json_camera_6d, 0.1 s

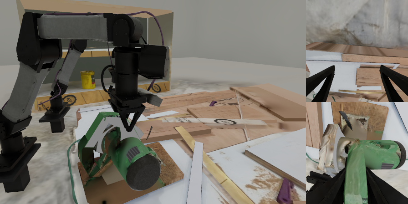R -73 59 537, -6 94 35, 52 32 -79, 34. L -207 -151 1283, -1 96 28, 86 -14 49, 88. Camera 381, 0 -96 -29
{"right": {"position": [-0.073, 0.059, 0.537], "rotation": [0.852, -0.138, 0.505, 0.521, 0.324, -0.789], "gripper": 0.034}, "left": {"position": [-0.207, -0.151, 1.283], "rotation": [-0.514, -0.248, 0.822, 0.858, -0.141, 0.494], "gripper": 0.088}}

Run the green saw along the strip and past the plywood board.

{"right": {"position": [-0.073, 0.070, 0.528], "rotation": [0.869, -0.112, 0.482, 0.490, 0.320, -0.811], "gripper": 0.000}, "left": {"position": [-0.207, -0.151, 1.283], "rotation": [-0.514, -0.247, 0.821, 0.858, -0.141, 0.494], "gripper": 0.089}}
